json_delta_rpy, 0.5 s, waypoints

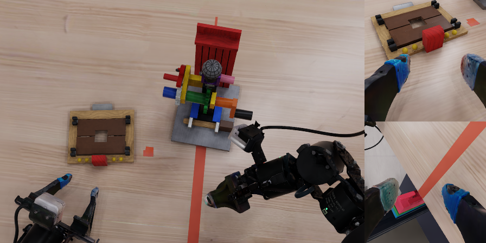R 202 -39 87, -21 72 -67, 43 -54 -72, 44. L 212 208 37, 90 -35 -27, -36 -93 0, 50. Camera 45 9 909, 33 3 -94, 9 -100 0

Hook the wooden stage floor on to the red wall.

{"right": {"position": {"x": -0.2, "y": -0.2, "z": -0.3}}, "left": {"position": {"x": 45.1, "y": -18.2, "z": -10.8}, "rotation": {"roll": -0.1, "pitch": 0.0, "yaw": -0.4}, "grip": 0.48}}
